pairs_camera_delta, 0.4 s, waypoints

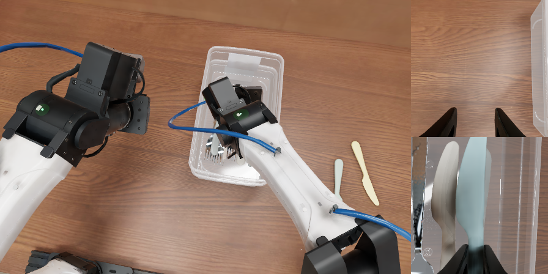R 112 -12 693, 31 -3 95, 95 3 -31, 14. L -143 -59 573, 7 -19 98, 99 15 -4, 32. Camera 754, 0 -31 -95

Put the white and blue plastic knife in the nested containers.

R: position x=+4 y=+3 z=+8 rotation rx=-0.3 ry=+1.4 rz=+0.4 grip=-14 | L: position x=+0 y=+0 z=+0 grip=+1
